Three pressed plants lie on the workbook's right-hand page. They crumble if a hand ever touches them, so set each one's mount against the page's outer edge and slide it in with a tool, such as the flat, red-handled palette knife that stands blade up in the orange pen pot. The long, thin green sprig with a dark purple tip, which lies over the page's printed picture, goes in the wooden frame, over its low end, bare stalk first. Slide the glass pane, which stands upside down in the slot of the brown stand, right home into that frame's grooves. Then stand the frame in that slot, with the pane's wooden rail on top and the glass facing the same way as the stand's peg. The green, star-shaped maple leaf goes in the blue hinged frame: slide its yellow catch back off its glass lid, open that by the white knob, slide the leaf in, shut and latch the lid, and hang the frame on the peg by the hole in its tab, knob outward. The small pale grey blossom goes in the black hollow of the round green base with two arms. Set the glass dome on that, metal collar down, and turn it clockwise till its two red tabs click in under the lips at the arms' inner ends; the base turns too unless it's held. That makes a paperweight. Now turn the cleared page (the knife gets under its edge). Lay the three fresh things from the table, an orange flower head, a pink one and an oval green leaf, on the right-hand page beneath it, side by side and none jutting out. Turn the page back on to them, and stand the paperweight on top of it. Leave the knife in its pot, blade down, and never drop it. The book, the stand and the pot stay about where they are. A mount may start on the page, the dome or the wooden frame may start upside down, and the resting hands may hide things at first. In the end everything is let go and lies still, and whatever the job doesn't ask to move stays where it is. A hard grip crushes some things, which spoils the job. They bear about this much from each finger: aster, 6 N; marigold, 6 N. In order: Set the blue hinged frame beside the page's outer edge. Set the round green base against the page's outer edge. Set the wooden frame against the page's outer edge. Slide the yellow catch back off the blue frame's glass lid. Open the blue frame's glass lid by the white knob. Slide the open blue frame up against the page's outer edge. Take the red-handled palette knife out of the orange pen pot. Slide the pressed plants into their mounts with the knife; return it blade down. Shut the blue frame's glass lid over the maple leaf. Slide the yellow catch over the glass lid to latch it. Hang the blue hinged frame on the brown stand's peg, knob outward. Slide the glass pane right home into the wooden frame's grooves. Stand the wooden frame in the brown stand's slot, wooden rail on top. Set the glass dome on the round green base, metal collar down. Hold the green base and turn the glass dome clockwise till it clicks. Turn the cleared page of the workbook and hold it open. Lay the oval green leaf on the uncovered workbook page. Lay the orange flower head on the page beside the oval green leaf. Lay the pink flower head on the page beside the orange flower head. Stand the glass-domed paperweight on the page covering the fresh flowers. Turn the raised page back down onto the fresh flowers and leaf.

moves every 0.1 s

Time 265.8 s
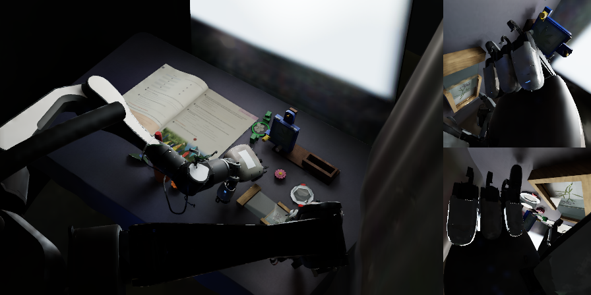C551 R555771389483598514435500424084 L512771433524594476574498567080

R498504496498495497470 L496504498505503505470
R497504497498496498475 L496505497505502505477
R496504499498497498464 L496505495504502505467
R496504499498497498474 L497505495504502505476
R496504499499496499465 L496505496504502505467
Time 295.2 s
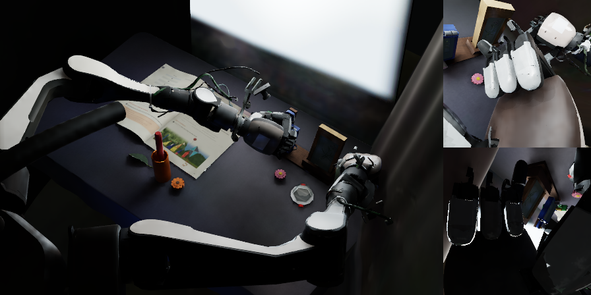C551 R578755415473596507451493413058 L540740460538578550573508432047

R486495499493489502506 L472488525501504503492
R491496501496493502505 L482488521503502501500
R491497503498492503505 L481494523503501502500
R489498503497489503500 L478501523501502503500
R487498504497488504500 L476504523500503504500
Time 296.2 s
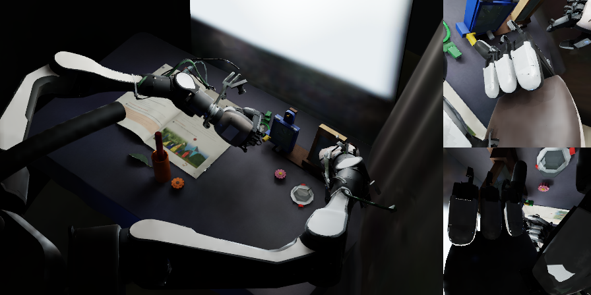C551 R569753417471595485485480403061 L521754475527583548567519428036

R491500506499489501506 L497522505500503503495
R489500507499487501506 L495529506500503504500
R492500505499492502505 L496519506501502502500
R490500506500489501505 L501504504
R488501508501483500500 L505494501
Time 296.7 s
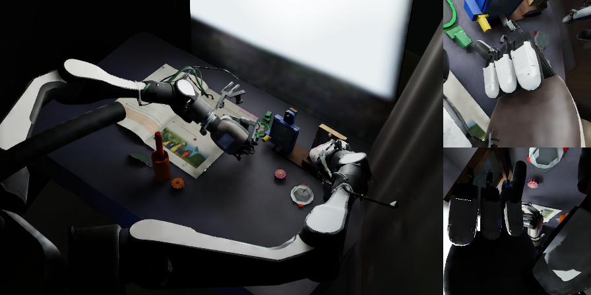C551 R565753419476595478505479402063 L518765476523585547564523426032

R485502509501481501506 L506491501
R484504510501480502506 L505491501
R486506510502480501505 L505491502
R488508509502481500505 L503493502
R488511508503481500505 L501497501
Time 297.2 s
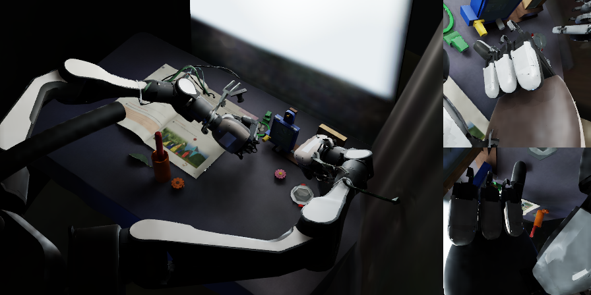C551 R559755424485596476538483409065 L520763476525585547563522426032

R489514508504480500505
R490514507504483500505
R491513506503486500500
R492511506503488501500
R494507504501493501500
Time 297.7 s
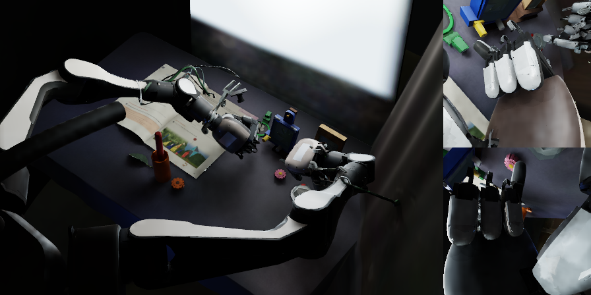C551 R556760426492598480559489420066 L520763476526585547563522426032

R495506503501495500500
R495506504503493500500
R495507503504492500500
R495508503503492500500
R495507502502494500500
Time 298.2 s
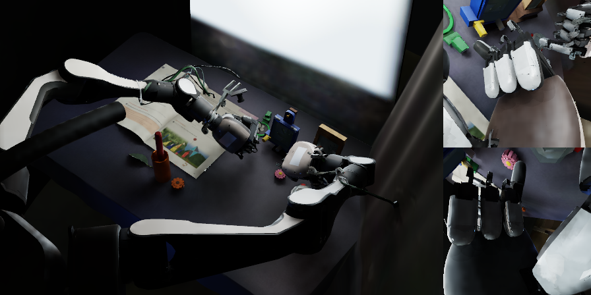C551 R555762428495599485568492427066 L520763476526585547563522426032

R497504502501497501500
R498502501
hold
hold
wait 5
R501507501500499500500 L507507502498496499500
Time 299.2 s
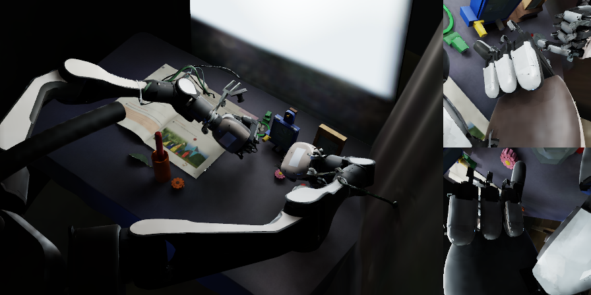C551 R554763428494599485570494429066 L520763476526585547564521426032

R502513502 L512512504497492498500
R501514502499498499500 L511514503497492498500
R499514502 L507516499498496499500
R498511502 L503516498499498500500
R499510501 L502514499499498500500
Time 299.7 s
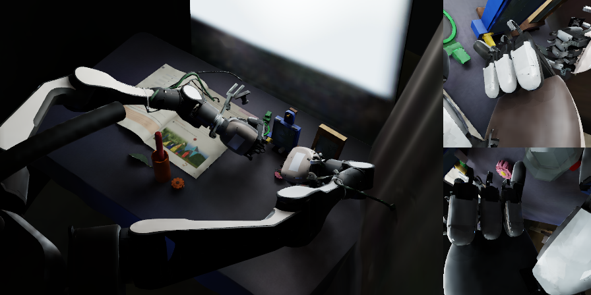C551 R555769429495599485571493430066 L524767477525585546571517431032

R499507500 L501510500
R499506501 L500509499
R499506500 L499509500
R500507500 L499511499
R499508500 L499511499
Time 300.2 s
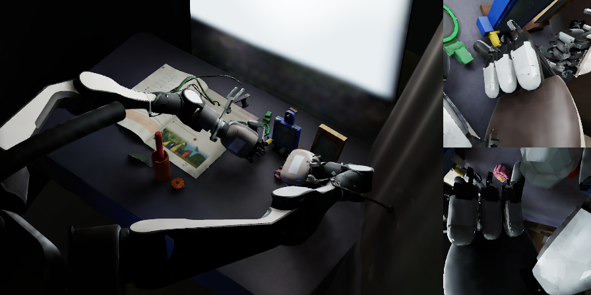C551 R555771429495599485571494430066 L525771478525585546572516432032

R499506500 L499508499
R499504500 L499505499
R500504499 L499503499
R500504499 L499502500
R500504499 L499502500
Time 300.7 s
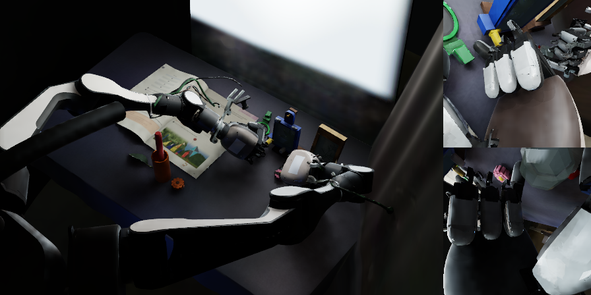C551 R555771429494599486571494430066 L525772478525585546571516432032

R500503499 L499503500
R500503500 L499502499
R500503500
R500503499
R500502500
R501502500
R501501500 L501500500
L502500499
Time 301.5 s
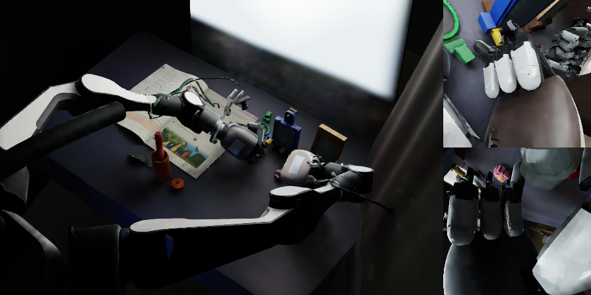C551 R555771429494599486571494430066 L524772478524585546571516432032

R500501500500500500460 L501500499500500500469
R500501500500501500460 L501500498500500500469
R501501499500500499460 L501499499500500500483
R503500498499500499460 L501499500500500500490
R503500498499500499460 L501499500500500500491
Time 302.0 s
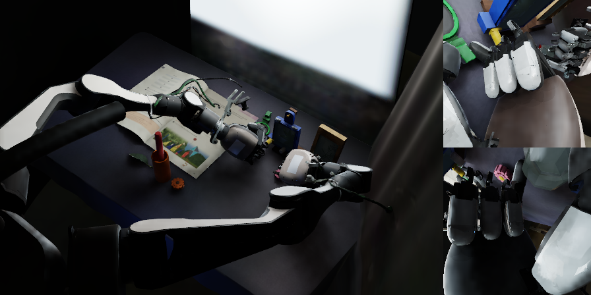C551 R554772430494599486571494430052 L525772477524585546571516432014

R502500498500500499460 L500500500500500500491
R501501498
R503500498
R503500498
R501501498
R501501499
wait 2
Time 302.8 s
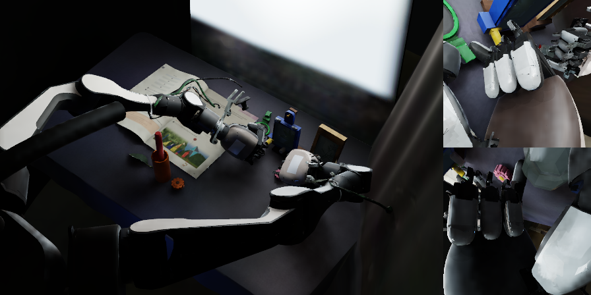C551 R554772430494599486571495430052 L525772477524585546571516432014

hold
R500488498 L493489496499499502491
R500475498 L486478491498498504491
R499473492500496501490 L482472483498497506491
R497474489503492502460 L480469483499495506491
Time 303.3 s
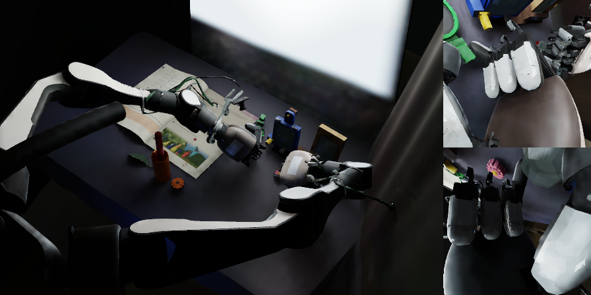C551 R555769425499598481574489434044 L520767471515590542573519434013

R493478488503491503461 L481468483500494505491
R491482487503490504461 L484469480501495501491
R490486486503489504461 L488468478502496498491
R490489485503489504490 L489470477501496497491
R490490485502489503490 L496482472501498496491
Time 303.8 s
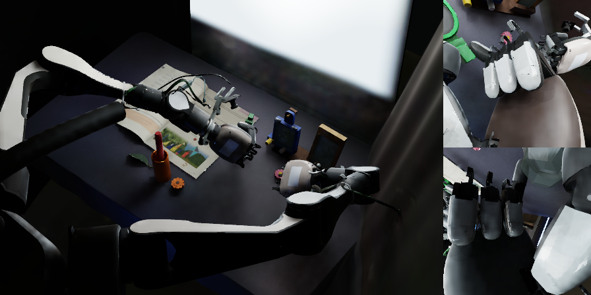C551 R552766416501598482585489448044 L513755460509590542579519442013

R490490485502489503490 L501495467501500496491
R489490485502489504490 L504503462500501496491
R491491492502494504490 L502505472
R492491492502494504490 L499507470
R491491490503491503490 L497508467
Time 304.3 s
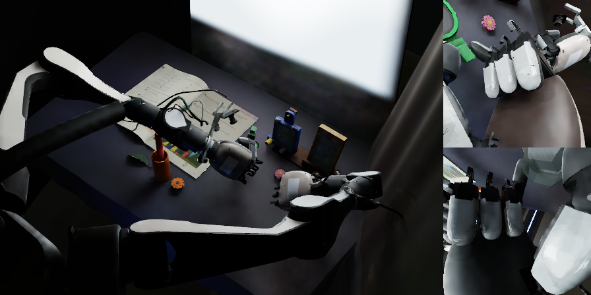C551 R550765409504598482592489462044 L514755447513590542580516442013

R489491485502489503490 L496508463
R491491492502494504490 L497506473
R494491499502498504490 L499508471501503500491
R496491505502500503490 L499513469503504500491
R495492506502500503490 L499516465504504500491
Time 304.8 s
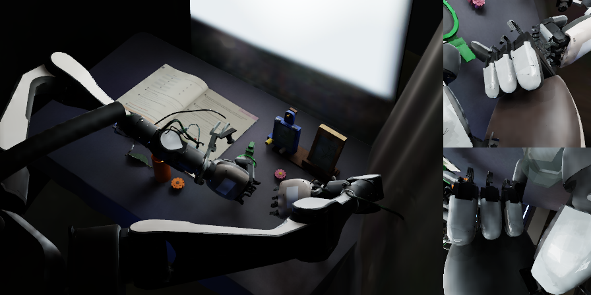C551 R549765404505598481595489469044 L512760435514588545579518441013

R495492507503500503490 L499512473501503500491
R494492507503500503490 L501510469500503499491
R496494504502500502490 L501510467503505498491
R498496502 L501512463503505498491
R499498501 L500509472501504499491
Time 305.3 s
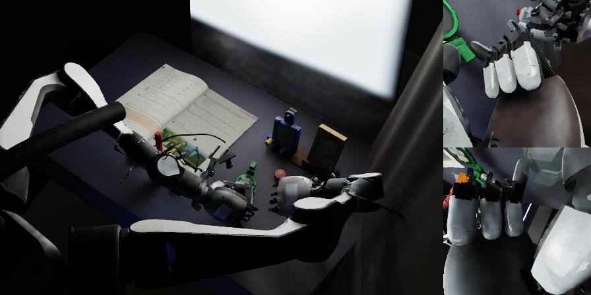C551 R548763406503599484595492469044 L512765423517586548576519438013

L501508472500504498491
L502507475500503498491
L503506478501502497491
L502506482500502498491
L502505483
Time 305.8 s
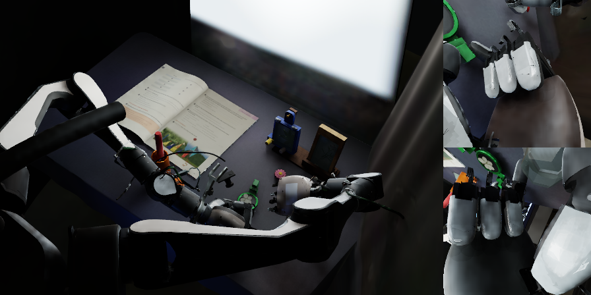C551 R547763406503599484595492469045 L512769410522586545573516434013

L503505490
L504506494
L505506496
L505505496
L504506496
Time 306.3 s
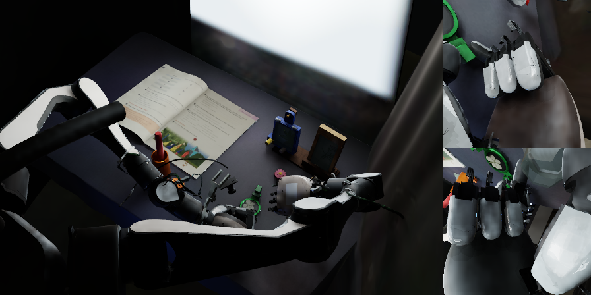C551 R547763406503599484595492469045 L514771408522586545573516434013

L504506496
L503503498501501499517
L502501499501501499517
L500500499501500500513
L499501499500500500508
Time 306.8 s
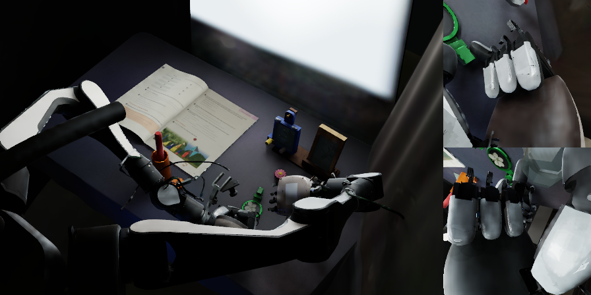C551 R547763406503599484595492469045 L515772407524585547573516433018

L499501499499500500506
hold
hold
hold
L500501500504497496500
L500500500509494491500
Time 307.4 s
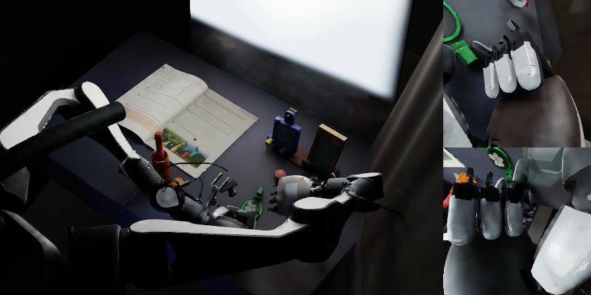C551 R547763406503599484595492469045 L515772408526582550575516436020

L499501497511492489500
L500501495511492489500
L501500495506495494500
L501500496
L501500497
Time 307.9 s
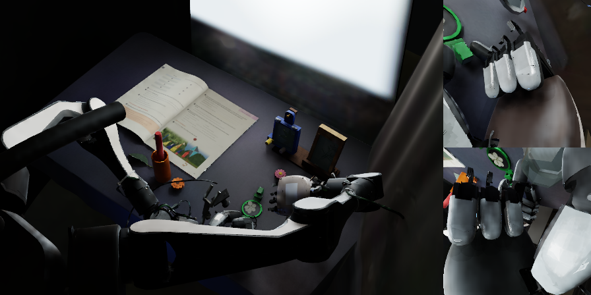C551 R547763406503599484595492469045 L514772407530573562582515444020

hold
hold
R487500505500498501490
R473501511500495501490
R469501513500494501490
R465500514501494501490
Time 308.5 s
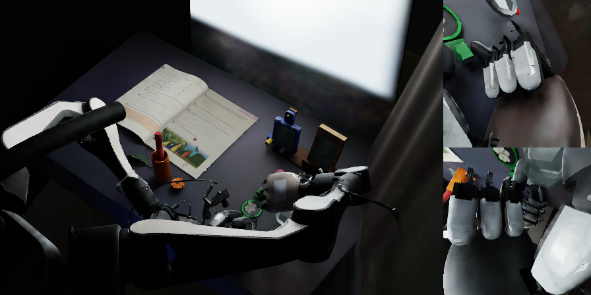C551 R540763409503599484596492474045 L514772407530573562582515444020

R464500514501494500490
R467500512500494500490
R472501511500495501490
R477503510501496501490
R480504509501496500490
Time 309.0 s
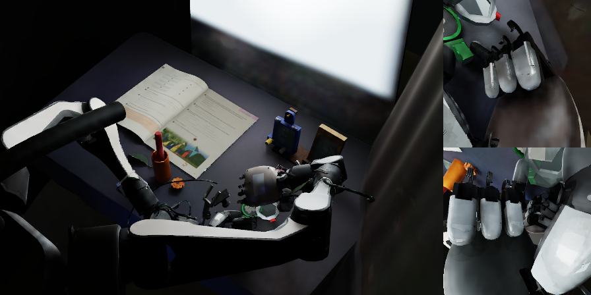C551 R528764414505599484598492480045 L514772407530572562582515444020

R483503506500497500490
R485502506
R489502504500498501490
R494505502
R497507501
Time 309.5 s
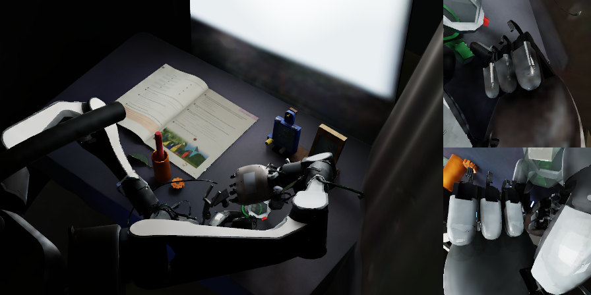C551 R523765416504599485598493483045 L514772407530572562582515444020

R497509500
R499509500
R499508500
R499505500
R498503500
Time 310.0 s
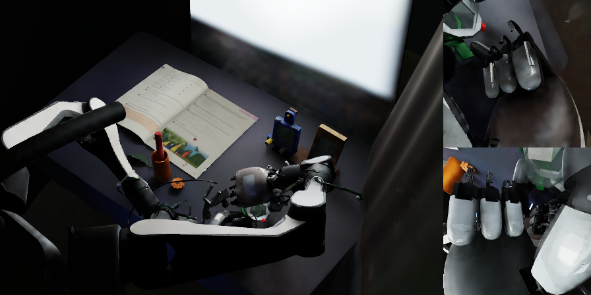C551 R522767416504599484598494483045 L514772407530572562582515444020

R498503500
R499502500
R499502500
R499502500
R499502501
R499501501
R499501500
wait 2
R502500502
R502500504
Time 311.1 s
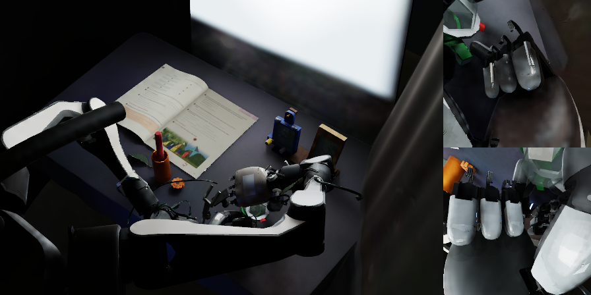C551 R522767416503599484598494483045 L514772407530572562582515444020

R499502504
R496504503
R493501502
R492499503
R493499503
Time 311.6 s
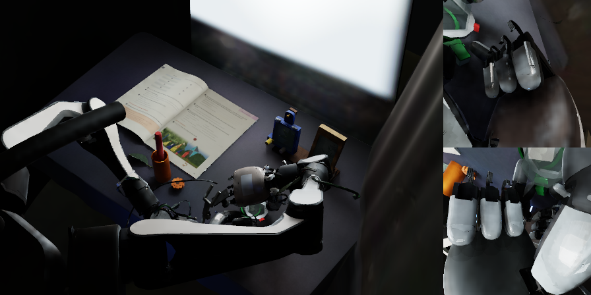C551 R521769418505599485598493483045 L514772407530572562582515444020

R492499503
R494499501
R496499500
R498499499
R498499499
R498499499
R498499499
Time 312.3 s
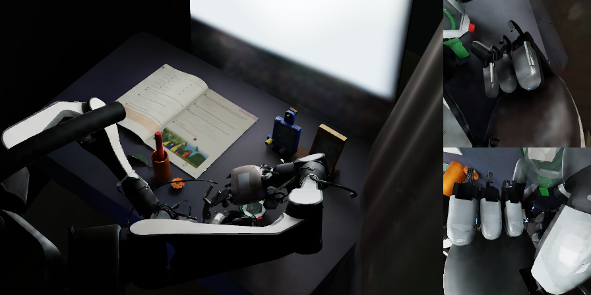C551 R520769419505599485598493483045 L514772407530572562582515444020

hold
hold
hold
hold
hold
hold
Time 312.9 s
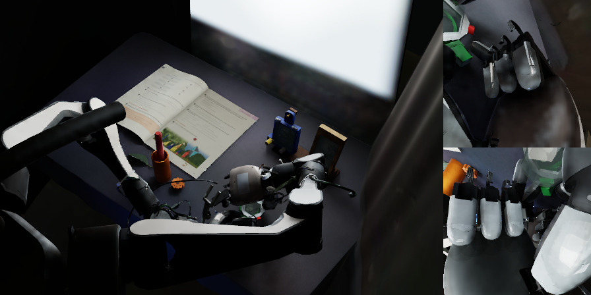C551 R519769418504599484598493484045 L514772407530572562582515444020

hold
hold
L497500501503497496500
L495500503506494492500
L494501502506494492500
L496502499503497496476
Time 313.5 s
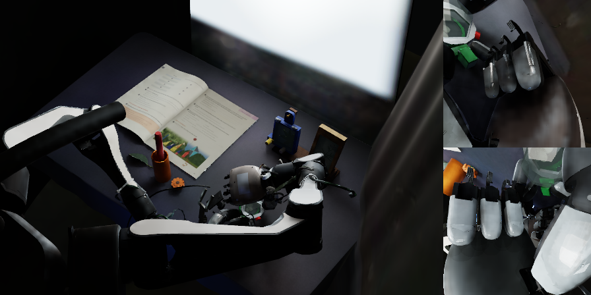C551 R519769418504599484598493484045 L513772409531566568586511450020

L499501498501500499476
L500501499500500500489
L500500500500500500491
L500500500500500500491
L500500500500500500491
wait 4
R498499501
R496498502
R494498503
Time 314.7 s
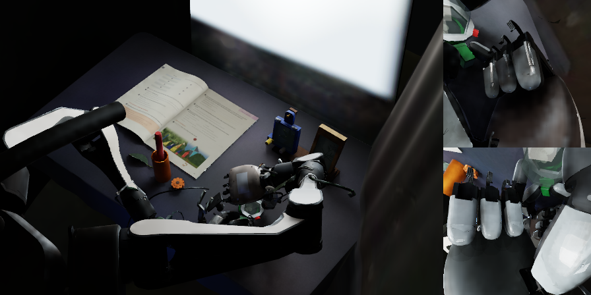C551 R518769419504599484598493483045 L513772408531565569586511450013

R493499503
R496500501
hold
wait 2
R498501500
R498503500
